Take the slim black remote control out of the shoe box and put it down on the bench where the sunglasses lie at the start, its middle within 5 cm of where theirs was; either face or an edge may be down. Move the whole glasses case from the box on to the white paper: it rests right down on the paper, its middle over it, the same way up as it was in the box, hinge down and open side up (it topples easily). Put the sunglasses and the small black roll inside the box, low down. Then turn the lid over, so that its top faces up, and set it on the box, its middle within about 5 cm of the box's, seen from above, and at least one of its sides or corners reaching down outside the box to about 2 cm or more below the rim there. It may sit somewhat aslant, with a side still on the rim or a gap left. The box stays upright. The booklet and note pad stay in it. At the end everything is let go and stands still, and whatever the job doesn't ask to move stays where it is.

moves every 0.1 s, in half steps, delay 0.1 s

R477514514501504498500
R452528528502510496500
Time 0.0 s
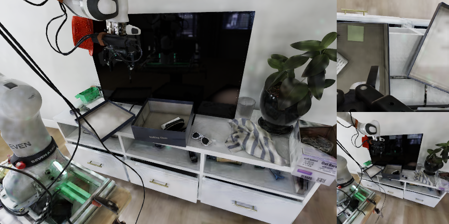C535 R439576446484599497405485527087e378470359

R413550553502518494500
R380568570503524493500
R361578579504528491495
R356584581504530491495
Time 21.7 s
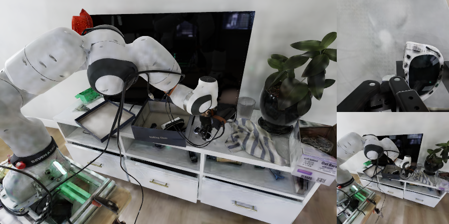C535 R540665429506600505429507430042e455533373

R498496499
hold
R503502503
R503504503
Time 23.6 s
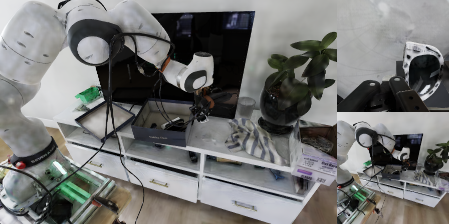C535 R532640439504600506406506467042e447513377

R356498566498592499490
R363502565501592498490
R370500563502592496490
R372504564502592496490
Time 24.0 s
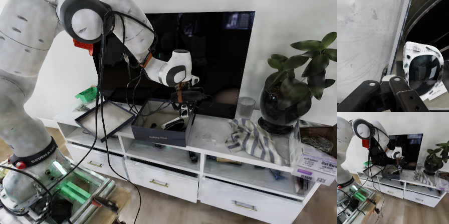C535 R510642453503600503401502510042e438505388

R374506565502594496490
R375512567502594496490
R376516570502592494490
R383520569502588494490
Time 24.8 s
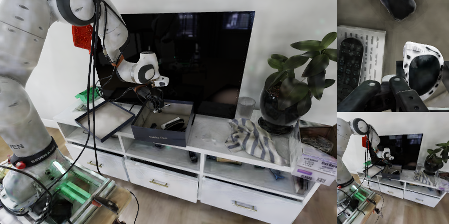C535 R472649477504600500441502581042e421503411

R499600508502522496490
R515602506502512496490
R520596510504508495490
R520580515504506495490
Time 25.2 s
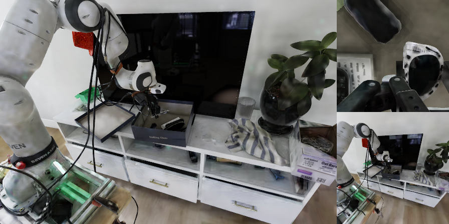C535 R469661477504600500450502586041e421509417

R517566518504504495490
R512544518502504496490
R513526516502504496490
R512514513502504494490
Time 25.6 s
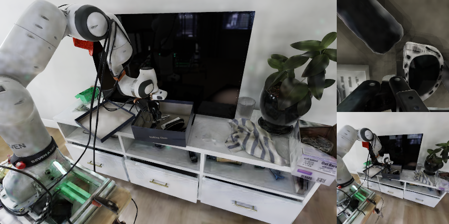C535 R470670478503600500450502587041e424516420

R511508511502504494490
R508506508502504496521
R508508508502504496521
R506508507502504496521
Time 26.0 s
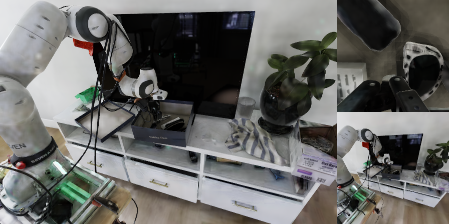C535 R470670478504600500451502587045e424517420

R505508504502502496514
R502506501
hold
hold
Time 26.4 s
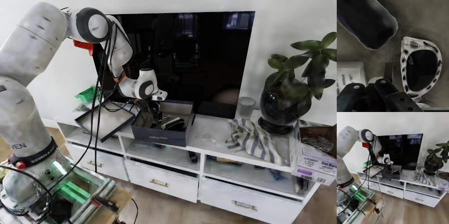C535 R471671479506600501452502588062e423518421

hold
hold
hold
hold
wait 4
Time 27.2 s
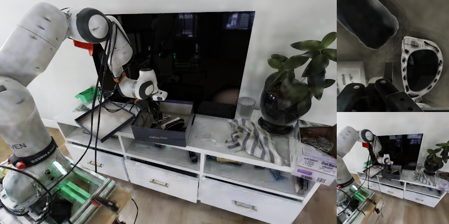C535 R471671479506600501452502588062e423518421

hold
R498468499
R498438499
R509404495
R514376486
R557376467494504504495
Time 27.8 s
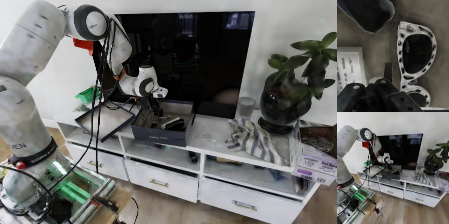C535 R474665481508600503452501588062e423515420

R598386452493508506495
R636410443493508506493
R659434444493508506500
R646478456495506507495
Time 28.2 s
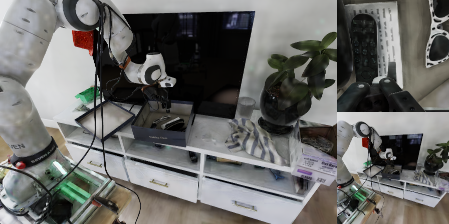C535 R490649476510600500457504590055e424507413

R625514469494504508500
R575558490496502509500
R537588504499498508500
R510578513499496508500
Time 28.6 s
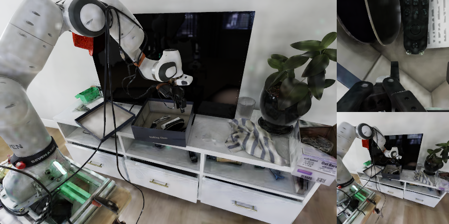C535 R509647469510599497461506592051e430511410

R500554515501496507500
R501524518502496505500
R503506519503496503500
R499500517503496503500
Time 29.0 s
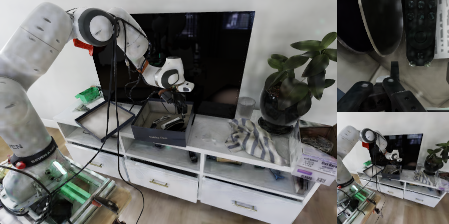C535 R510655469508600496461507592051e433518412

R497502514502496505500
R494504508502496505500
R497506503
R496506498
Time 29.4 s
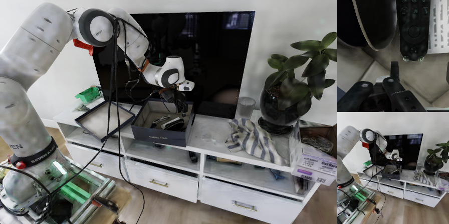C535 R510655471508600498459505591051e433518412

R496504498
hold
hold
hold
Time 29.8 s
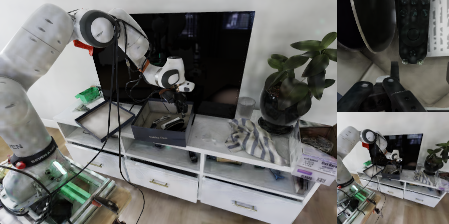C535 R509656471507600498459505591051e433519412

hold
hold
hold
hold
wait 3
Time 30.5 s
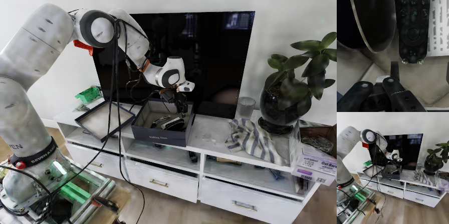C535 R509656471506600498459505591051e433519412

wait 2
R501516498
R503534497
R505546498
R509552499
R513550505
R517548507
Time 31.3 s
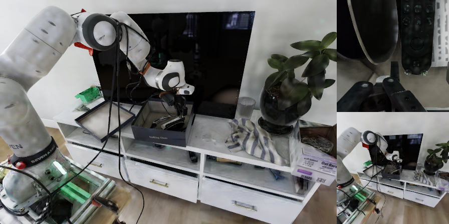C535 R508661469505600496459505591051e434522413

R514536519506494492500
R510526528510490487500
R505514535514488482500
R499506539515486480500
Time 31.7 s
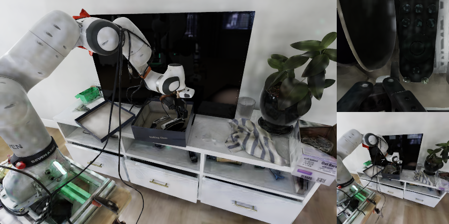C535 R509665471506600499457504590051e435526414

R487504527509484482500
R478502517505480487500
R470500499498480495500
R467498484492478499500
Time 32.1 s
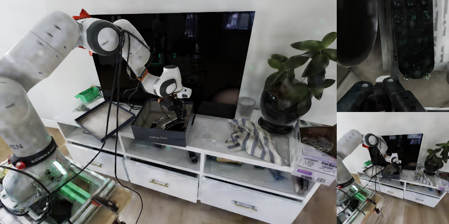C535 R508667475511599504451502587051e435526415

R467494476490480503500
R463490470487480505500
R470486473490486504500
R479484478492490503500
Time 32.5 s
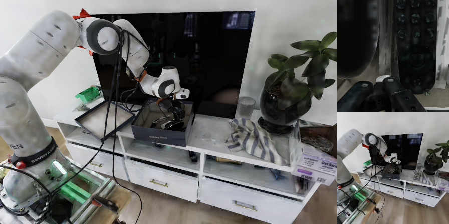C535 R504668474509600501444504583051e434526415

R485484483494494500500
R489486485496496498500
R488486487496496498460
R488486487496496498460
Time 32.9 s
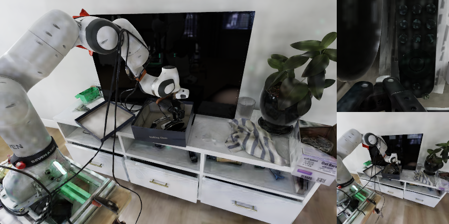C535 R503668473508600500442505581051e434525415

R490488487496498498460
R494492489498500499462
R499496493498502499464
R503496497501502498464
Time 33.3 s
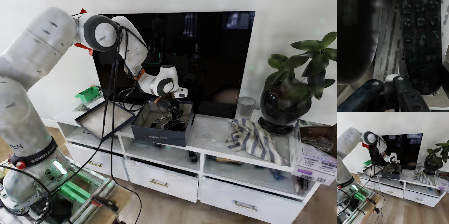C535 R501666471508600499440506580036e433523414

R506498502501502498464
R505500504
R504500506
R504502506
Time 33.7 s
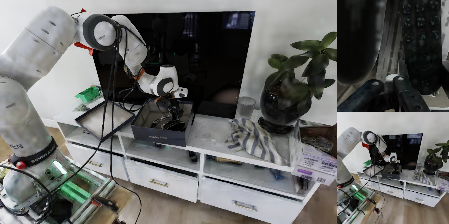C535 R501666471508600498440506580036e433522414

R504502506
R500476504
R496452505
R492434503
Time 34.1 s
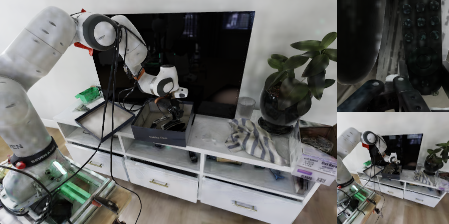C535 R502665471508600499441506580036e433521414

R486424498
R483444495
R482466491
R482488491
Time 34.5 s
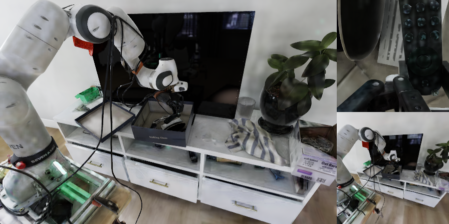C535 R502656472510599500441506580036e431515412

R484500491
R486504492
R489502495
R492500499
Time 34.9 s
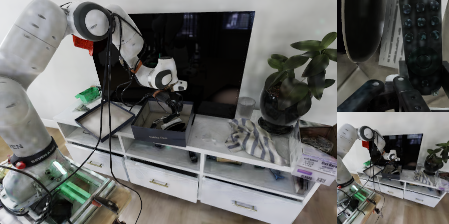C535 R501655471509600499441506580036e430514412

R496498500
R497496501
hold
hold
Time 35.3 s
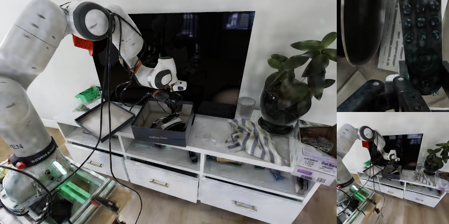C535 R500655471509600498441506580036e430514412

hold
hold
hold
hold
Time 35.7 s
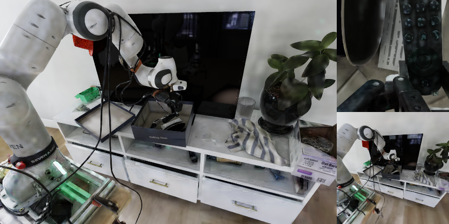C535 R500655471509600499441506581036e430513412

R513476490
R525448480497500501490
R551406460497502501490
R572372445497502501490
R598372424497504503490
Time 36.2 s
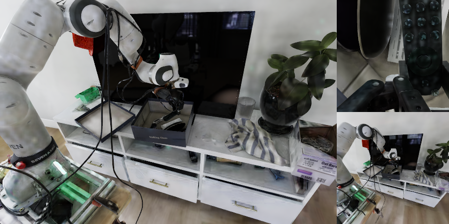C535 R504648468508600497443507582036e429510410

R617386410497504503490
R634428400497504503490
R645468395497504503490
R644522402496504505490
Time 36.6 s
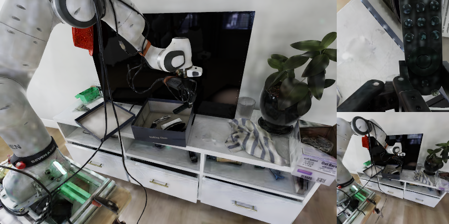C535 R520630454507600494447509584036e430504402

R645560410496502505490
R611620446497502503490
R578664478
R549672503
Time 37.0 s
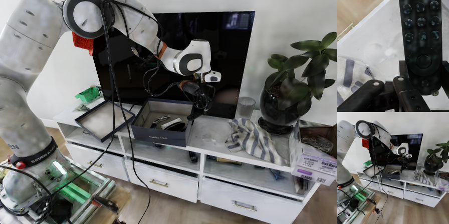C535 R535634439504599491450510586036e438511399

R536662517
R537640520502496494490
R538624518502496494490
R539608516503498493490
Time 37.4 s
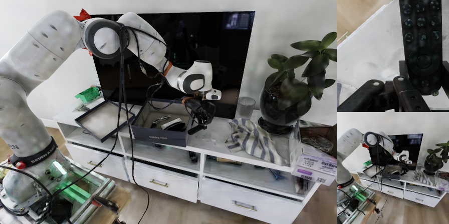C535 R536656438501599489450510586036e444526401

R540598514503498493490
R539586512504498491490
R537576511504498491490
R533556509503498493490
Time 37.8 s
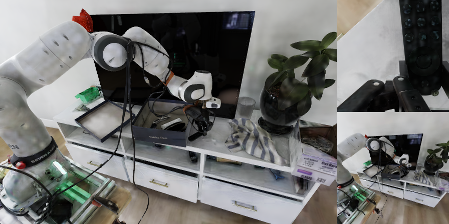C535 R536667439501599489450510586036e446536403

R531538508503498493490
R531526508503498493490
R530520506503498493490
R526520504503498493516
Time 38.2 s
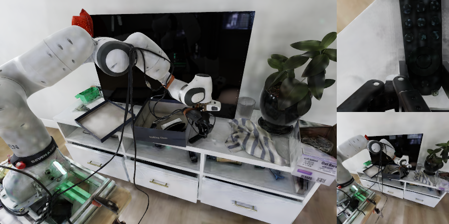C535 R537671439502599489449510586036e447540403

R524522504502498494516
R520522504502498494516
R514518502502498496510
R508512501
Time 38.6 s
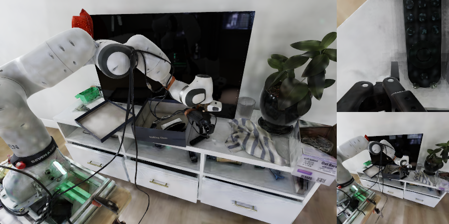C535 R540672440504599490450511586052e447542403

R504504502
hold
R500494500
R498494499
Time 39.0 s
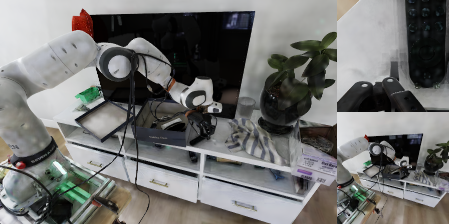C535 R541674440505599490449511585052e448544403

R496496498
R495496496
R495496496
R495496496
R494498498
R494498498
R494498498
R494498498
R494498498
R494498498
R494496498
R496496498
R496496498
R498496499
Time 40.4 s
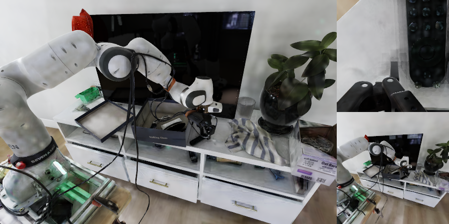C535 R541674440505599490449511585052e448544403

R498496499
hold
hold
R497474501
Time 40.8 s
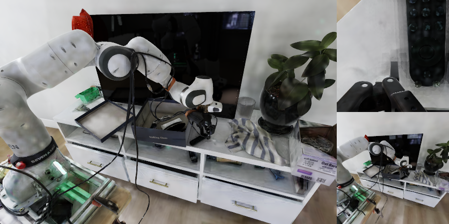C535 R541673440505599490449511585052e447543403

R497448503
R497414503
R494392504
R490360503502498501500
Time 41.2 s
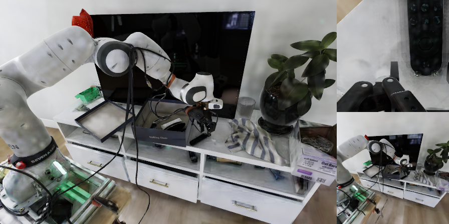C535 R542667440505599491449511585052e447538402

R487340501
R448340505503494503500
R414348510503490503500
R363398517503488503500
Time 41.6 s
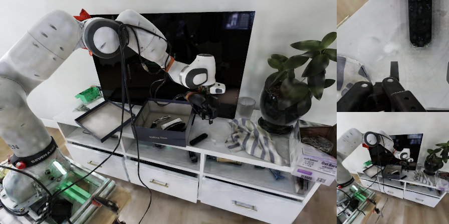C535 R541644441506600493448509585052e442522401

R327442522504488502500
R305478526506488500494
R304496525507488499494
R306500524508490497495
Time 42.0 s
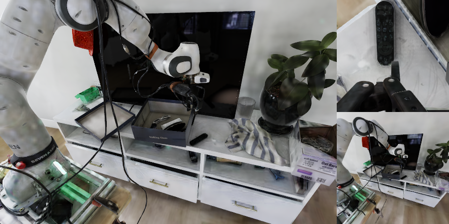C535 R518634446503600494441506581048e431503400

R313494525509492495500
R318488527509492493500
R322484528509492493500
R326482530509492493500
